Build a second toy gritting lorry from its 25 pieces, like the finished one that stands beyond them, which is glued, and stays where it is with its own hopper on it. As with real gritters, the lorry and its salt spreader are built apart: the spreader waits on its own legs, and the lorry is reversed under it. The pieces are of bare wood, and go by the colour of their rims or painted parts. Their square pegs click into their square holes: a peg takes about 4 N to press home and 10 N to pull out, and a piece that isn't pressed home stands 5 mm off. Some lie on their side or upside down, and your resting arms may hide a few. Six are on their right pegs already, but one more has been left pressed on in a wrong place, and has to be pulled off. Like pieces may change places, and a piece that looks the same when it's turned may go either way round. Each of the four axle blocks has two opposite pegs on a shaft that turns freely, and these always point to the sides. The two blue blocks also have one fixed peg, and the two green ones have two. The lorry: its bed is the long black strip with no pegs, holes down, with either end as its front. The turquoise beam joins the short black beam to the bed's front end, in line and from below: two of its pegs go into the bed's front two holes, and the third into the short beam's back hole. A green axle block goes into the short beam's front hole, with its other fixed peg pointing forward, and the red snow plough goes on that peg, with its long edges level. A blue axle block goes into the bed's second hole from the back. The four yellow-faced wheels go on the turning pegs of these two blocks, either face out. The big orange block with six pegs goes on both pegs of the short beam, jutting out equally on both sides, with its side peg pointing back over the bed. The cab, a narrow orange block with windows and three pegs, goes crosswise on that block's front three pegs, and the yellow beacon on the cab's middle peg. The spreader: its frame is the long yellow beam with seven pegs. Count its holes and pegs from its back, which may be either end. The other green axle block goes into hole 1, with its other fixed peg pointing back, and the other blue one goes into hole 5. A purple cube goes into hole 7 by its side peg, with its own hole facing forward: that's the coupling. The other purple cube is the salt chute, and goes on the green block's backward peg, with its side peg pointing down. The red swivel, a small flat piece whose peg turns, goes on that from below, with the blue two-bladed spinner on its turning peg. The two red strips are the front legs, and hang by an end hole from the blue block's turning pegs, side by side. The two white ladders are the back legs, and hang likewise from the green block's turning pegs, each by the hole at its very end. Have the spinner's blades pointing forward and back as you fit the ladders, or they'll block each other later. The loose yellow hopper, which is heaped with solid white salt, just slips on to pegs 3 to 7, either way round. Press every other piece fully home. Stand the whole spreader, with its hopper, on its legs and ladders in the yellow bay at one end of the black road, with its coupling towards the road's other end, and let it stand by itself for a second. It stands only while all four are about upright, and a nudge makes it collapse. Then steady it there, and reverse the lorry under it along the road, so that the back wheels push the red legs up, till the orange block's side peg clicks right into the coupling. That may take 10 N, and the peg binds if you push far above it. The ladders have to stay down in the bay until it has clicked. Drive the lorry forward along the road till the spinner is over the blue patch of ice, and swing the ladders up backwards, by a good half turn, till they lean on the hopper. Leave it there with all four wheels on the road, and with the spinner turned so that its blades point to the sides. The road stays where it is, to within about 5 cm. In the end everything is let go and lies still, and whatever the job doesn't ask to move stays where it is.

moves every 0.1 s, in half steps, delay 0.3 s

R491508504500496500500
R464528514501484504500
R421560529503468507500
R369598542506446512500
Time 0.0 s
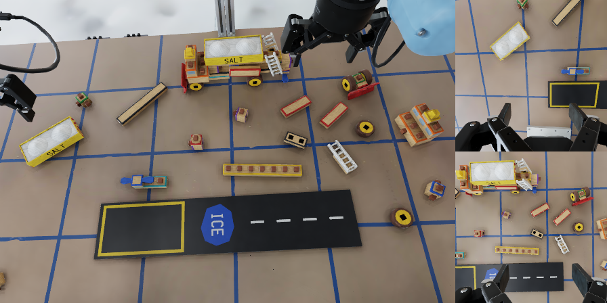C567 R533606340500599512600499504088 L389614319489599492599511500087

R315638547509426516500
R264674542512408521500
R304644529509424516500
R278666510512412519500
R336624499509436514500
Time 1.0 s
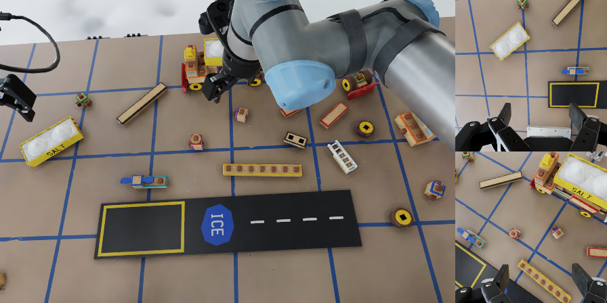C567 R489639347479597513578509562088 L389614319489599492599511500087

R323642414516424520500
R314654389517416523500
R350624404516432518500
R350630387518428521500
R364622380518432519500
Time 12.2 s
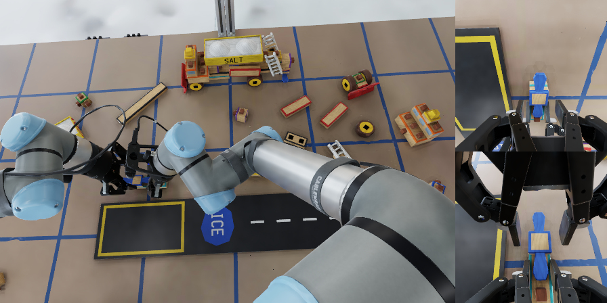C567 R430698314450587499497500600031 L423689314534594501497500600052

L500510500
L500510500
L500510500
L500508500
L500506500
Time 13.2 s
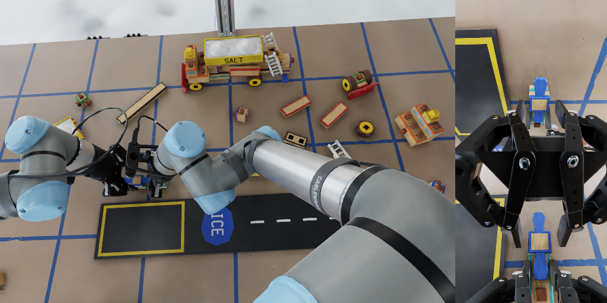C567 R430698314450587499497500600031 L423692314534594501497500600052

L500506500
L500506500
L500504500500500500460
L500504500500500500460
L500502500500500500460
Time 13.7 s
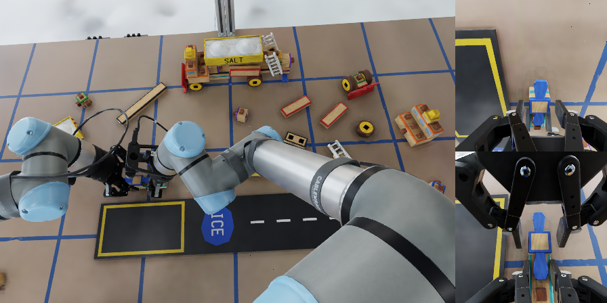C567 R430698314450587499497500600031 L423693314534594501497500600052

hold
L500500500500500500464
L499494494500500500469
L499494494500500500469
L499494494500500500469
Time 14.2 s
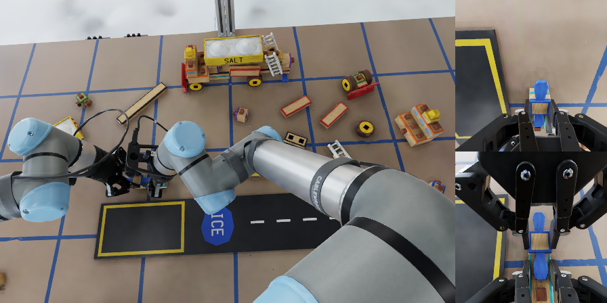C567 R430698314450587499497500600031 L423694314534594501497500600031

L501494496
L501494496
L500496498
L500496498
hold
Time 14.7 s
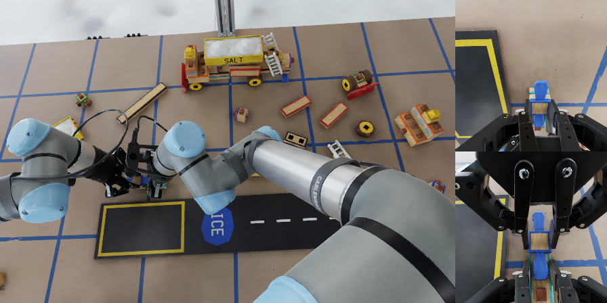C567 R430698314450587498497500600031 L423694314534594501497500600031

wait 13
L500498498
L500494498
L500492498
L500486498
L500482498
L500474498
L500470498
L500464500
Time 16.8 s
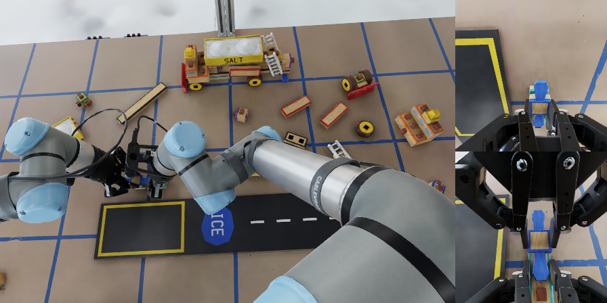C567 R430698314450587498497500600031 L423692314534594502497500600031

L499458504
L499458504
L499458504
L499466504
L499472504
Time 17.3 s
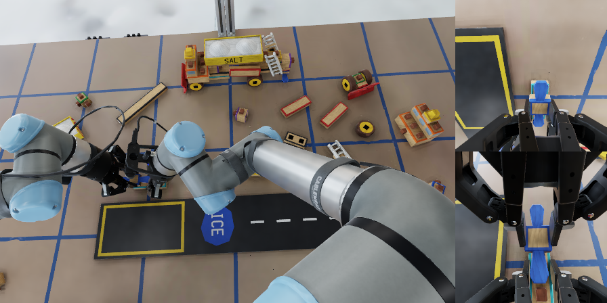C567 R430698313450587498497501600031 L423689313534594501497500600031

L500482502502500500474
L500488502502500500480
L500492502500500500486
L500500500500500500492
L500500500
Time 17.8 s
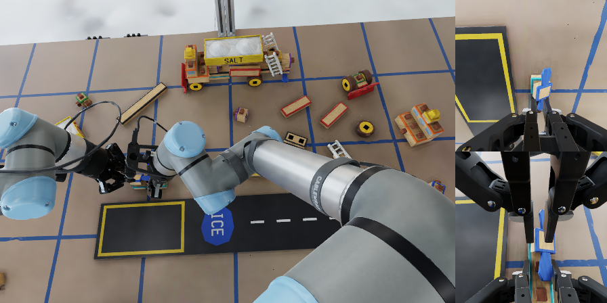C567 R430698313450587498497501600031 L423683313534594501497500600011

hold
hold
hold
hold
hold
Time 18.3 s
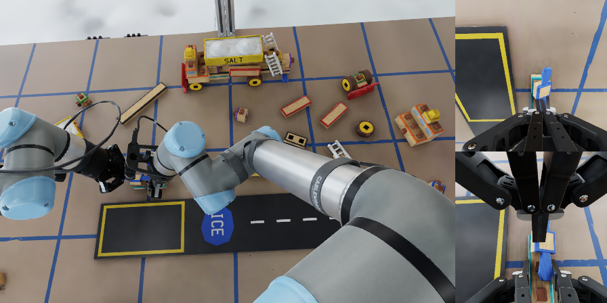C567 R430698313450587498497501600031 L423683313534594501497500600000

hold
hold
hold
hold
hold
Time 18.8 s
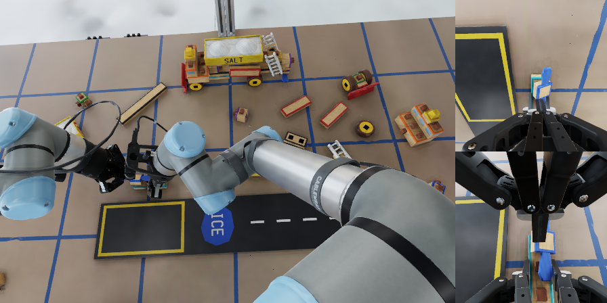C567 R430698313450587498497501600031 L423683313534594501497500600000

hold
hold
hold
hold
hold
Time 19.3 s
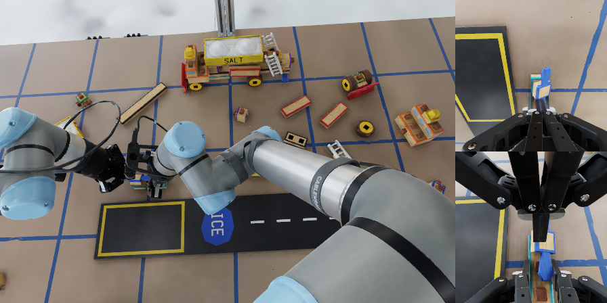C567 R430698313450587498497501600031 L423683313534594501497500600000

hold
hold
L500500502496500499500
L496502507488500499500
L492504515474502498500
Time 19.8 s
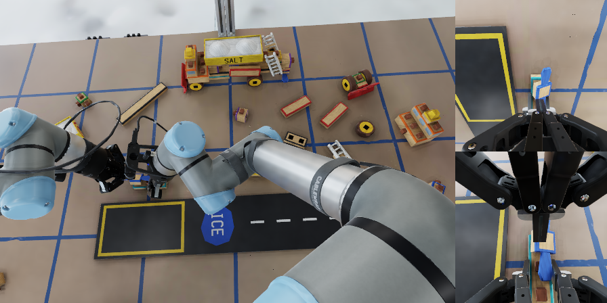C567 R430698313450587498497501600031 L423683313534594501497500600000

L489506522459504499500
L488506526447504498500
L488502526436506500500
L488498524432508501500
L491494521434508501500
L492492517442508501500
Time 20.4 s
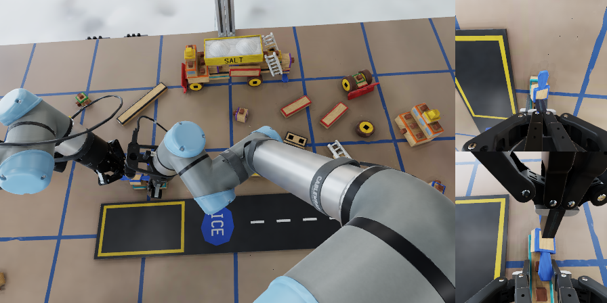C567 R430698314450587498497501600031 L422684316535593486498515599000

L495492511455508500500
L496494507471506501500
L499496504484504500500
L500498502492502500500
hold
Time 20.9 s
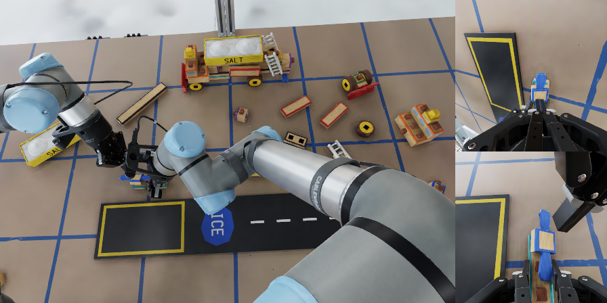C567 R430698314450587498497500600031 L420683319534584457501545589000

hold
hold
hold
hold
hold
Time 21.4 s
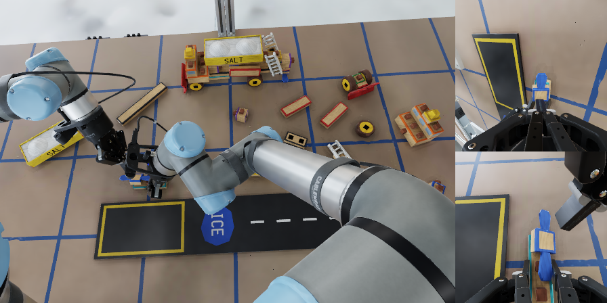C567 R430698314450587498497500600031 L420683319533581452503550587000

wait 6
L500500500
L502502499
L503508497498500500540
L505514495498500500540
L506518493498500500540
L506522491498500500540
L506524491498500500538
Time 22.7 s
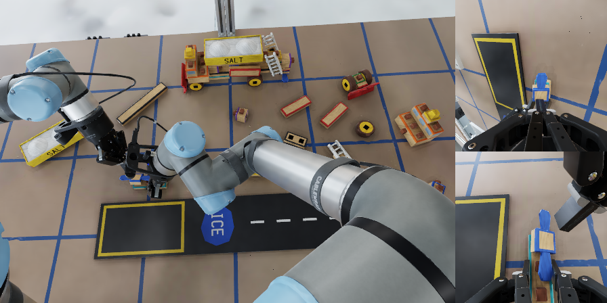C567 R430698314450587498497500600031 L420683319533581452503550587000

L506522491498500500523
L506522491500500500514
L506522491500500500514
L506518493
L506516493
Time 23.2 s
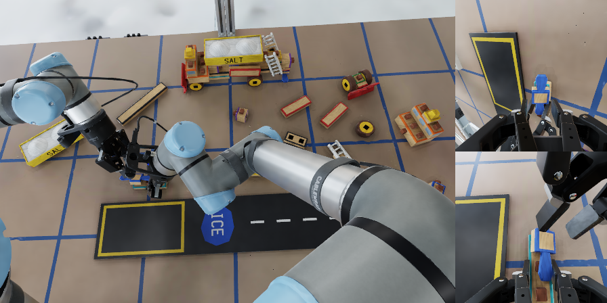C567 R430698314450587498497500600031 L421685318533581452503550586040

L506516493
L506516493
L506516493
L504516493
L503514495
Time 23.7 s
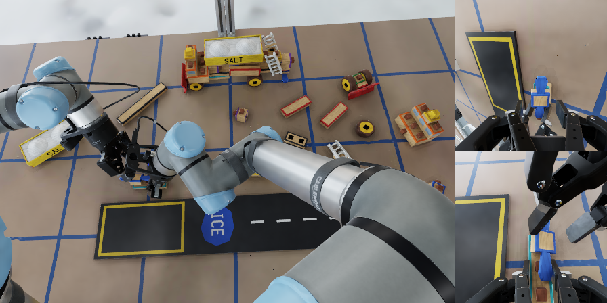C567 R430698314450587498497500600031 L422688317533581452502550587054

L503514495
L503512495
L503512495
L503512495
L503510497
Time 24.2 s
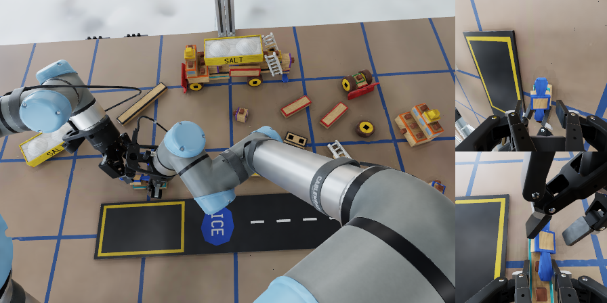C567 R430698314450587498497500600031 L422689316533581452502550587054

L503510497
L503510497
L503510497
L503512495
L503512495
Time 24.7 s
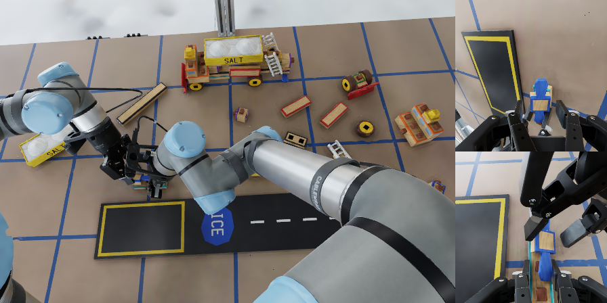C567 R430698314450587498497500600031 L422691316533581452502550587054

L503510497
L503510497
L503508497
L503508497498500500460
L503506497498500500460
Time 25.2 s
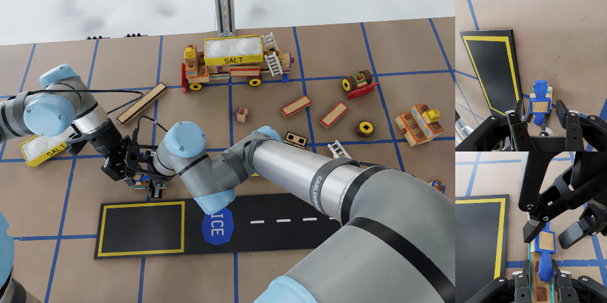C567 R430698314450587498497500600031 L423692315533581452502550587054

L502506499498500500460
L502504499
L500504498498500500461
L500504498498500500469
L500504498498500500469
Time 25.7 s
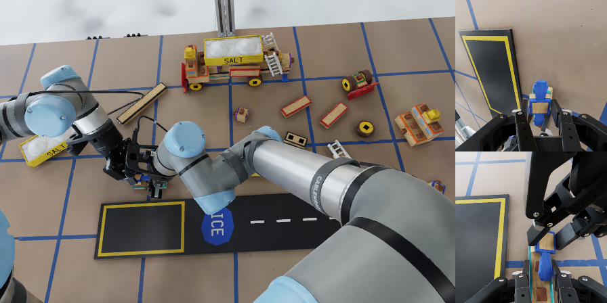C567 R430698314450587498497500600031 L423692315533581452502550587035

L500504498500500500469
hold
hold
hold
hold
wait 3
